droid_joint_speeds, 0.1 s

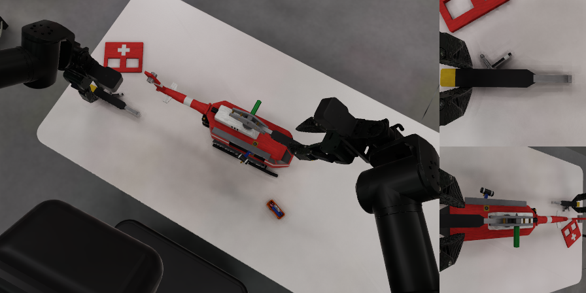R joints -57 -47 64 -85 -19 21 63, 498 -137 234, -1 60 -80, 100 2 1, 36. L joints -52 55 -89 -69 1 14 -49, 409 422 18, 0 -3 -100, -100 -3 1, 23. Camera 168 -121 1179, 23 13 -97, 49 -87 0

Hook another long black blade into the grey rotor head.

[0.00, 0.00, 0.00, 0.00, 0.00, 0.00, 0.00, 0.61, -0.11, 0.26, 0.02, -0.46, 0.00, 0.20, -0.14, 1.00]
